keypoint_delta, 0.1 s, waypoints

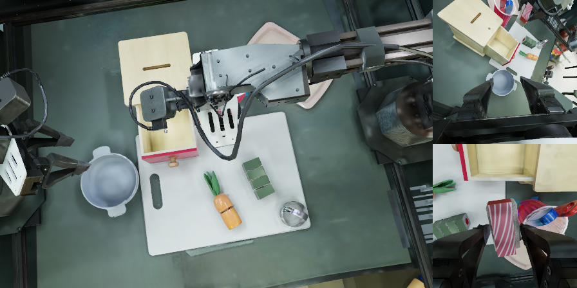R 8 545 180, 1 99 13, -17 -13 98, 39. L -242 519 92, 62 77 17, 63 -36 -69, 63. Camera 705, 0 98 21, 100 0 0

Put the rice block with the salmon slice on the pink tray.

R556499512496499505497501491 L519489494496506502482514482
